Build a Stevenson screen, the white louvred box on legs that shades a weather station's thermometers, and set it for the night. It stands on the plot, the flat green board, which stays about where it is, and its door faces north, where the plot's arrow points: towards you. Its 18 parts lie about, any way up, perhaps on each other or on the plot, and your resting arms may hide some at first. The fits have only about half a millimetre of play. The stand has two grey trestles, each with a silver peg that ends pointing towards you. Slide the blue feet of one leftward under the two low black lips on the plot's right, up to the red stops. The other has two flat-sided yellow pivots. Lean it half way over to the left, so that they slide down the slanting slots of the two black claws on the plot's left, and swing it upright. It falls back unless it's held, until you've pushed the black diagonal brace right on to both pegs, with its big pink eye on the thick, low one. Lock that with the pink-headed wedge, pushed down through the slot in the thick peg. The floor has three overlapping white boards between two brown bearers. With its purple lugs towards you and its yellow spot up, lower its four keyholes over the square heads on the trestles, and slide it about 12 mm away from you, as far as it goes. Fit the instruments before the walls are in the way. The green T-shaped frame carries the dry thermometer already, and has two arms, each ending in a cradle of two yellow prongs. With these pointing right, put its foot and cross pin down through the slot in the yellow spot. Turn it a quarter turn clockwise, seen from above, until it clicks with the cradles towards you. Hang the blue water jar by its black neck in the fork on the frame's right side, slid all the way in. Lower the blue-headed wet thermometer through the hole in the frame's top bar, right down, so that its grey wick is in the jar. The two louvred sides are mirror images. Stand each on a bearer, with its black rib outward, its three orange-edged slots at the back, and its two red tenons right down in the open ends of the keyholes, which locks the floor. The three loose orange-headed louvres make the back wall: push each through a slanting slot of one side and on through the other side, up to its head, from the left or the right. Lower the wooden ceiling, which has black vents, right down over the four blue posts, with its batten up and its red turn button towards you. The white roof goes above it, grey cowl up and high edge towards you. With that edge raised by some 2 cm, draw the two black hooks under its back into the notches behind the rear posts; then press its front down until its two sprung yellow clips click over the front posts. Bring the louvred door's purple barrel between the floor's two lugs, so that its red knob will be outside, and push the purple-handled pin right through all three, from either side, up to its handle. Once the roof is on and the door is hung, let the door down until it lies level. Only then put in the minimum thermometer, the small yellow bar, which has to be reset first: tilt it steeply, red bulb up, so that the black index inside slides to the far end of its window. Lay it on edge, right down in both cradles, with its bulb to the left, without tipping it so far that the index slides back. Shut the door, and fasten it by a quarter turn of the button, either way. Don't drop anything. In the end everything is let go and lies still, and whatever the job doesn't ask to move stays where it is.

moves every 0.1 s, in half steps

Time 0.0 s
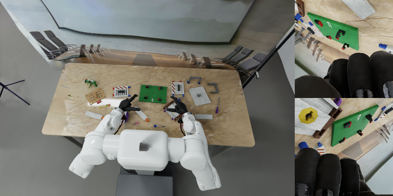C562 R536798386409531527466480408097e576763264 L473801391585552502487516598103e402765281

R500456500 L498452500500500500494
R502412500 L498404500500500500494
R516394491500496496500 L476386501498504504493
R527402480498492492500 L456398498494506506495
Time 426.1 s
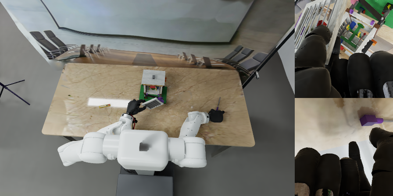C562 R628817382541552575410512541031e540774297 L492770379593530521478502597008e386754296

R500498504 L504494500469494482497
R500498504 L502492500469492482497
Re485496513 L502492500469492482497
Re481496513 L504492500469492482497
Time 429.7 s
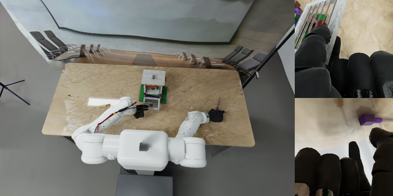C562 R628817383541552575410512541031e535773300 L493794386577522560496595470008e400758320

L500504504e489486513
Le489486513
L496500502
hold
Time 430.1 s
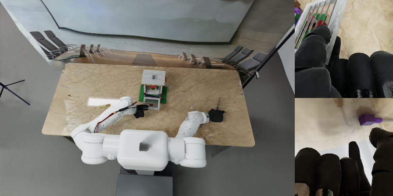C562 R628817383541552575410512541031e535773300 L493794387577522560496595470008e399757322

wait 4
L502496504500498498497
L506494508500498496497
L504494506
L504496508e489478523
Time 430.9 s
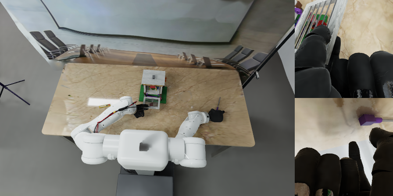C562 R628817383541552575410512541031e535773300 L494794387577521560498595470008e399756323

L505496510e486472529
L497500514
L499500512
L501500512
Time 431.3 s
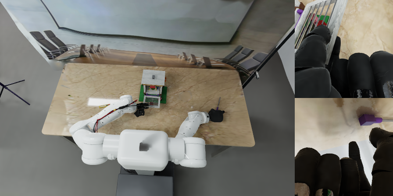C562 R628817383541552575410512541031e535773300 L494793390577521560498595470008e397753327

L503500514e497482520
L505500512e495478522
L499500512
L499500510
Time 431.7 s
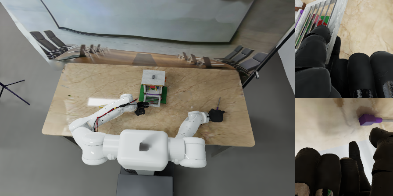C562 R628817383541552575410512541031e535773300 L494793392577521560498595470008e397750330

L500500506
hold
hold
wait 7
R507522516
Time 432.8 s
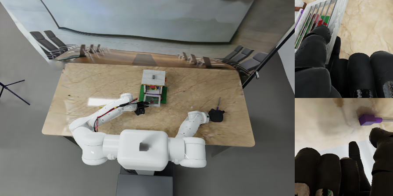C562 R628817383541552575410512541031e535773301 L495793392577521560498595470008e397750330

R516544533500500502500
R516542529
R513530521
R509518514500502500492
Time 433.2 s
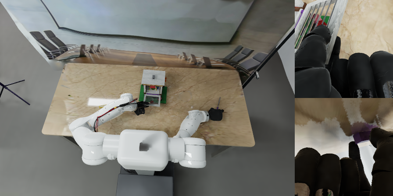C562 R631825389540552575409511541028e540772308 L495793392577521560498595470008e397750330

R507508510502502500492
R504502508502500500492
R506502506500500500495
R504502502498500502484
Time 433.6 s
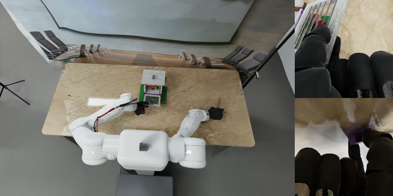C562 R632824391540551576409511541014e541771311 L495793392577521560498595470008e397750330

R502504498498500502486
R500504496498500500493
R500504496498500500493
R500504496500500500493
R500488496
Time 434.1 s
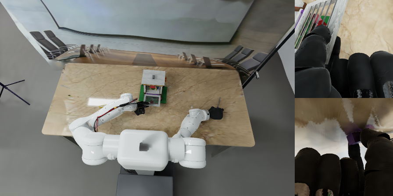C562 R632824391540551576409510541012e541771311 L495793392577521560498595470008e397750330

R500470496
R498458500
R498456500
R498474498
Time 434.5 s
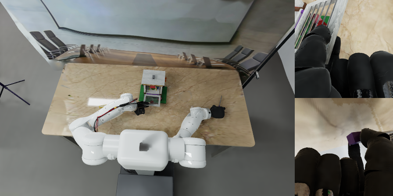C562 R632816391540551576410510541012e540772308 L495793392577521560498595470007e397750330

R498492498
R496504498
R498504500
hold
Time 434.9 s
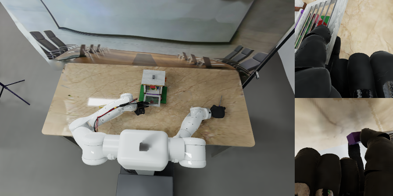C562 R632816391540551576409510541012e539772307 L495793392577521560498595470007e397750330

hold
hold
hold
R476494505500484500493
R455490511500468500493
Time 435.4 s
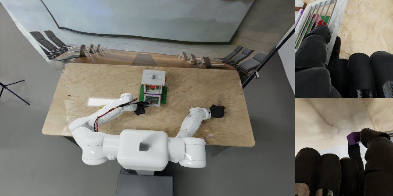C562 R629815392534551579406510534012e539773304 L495793392577521560498595470007e397750330

R444492509498462500493
R444492509498462500493
R446488509500462500493
R448488507500462500493
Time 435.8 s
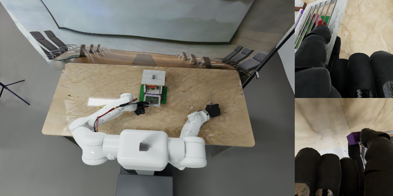C562 R617813395510551585401509507012e539775291 L495793392577521560498595470007e397750330

R448488509500462500493
R448488509500464500493
R448490509500464500493
R447490511500462500493
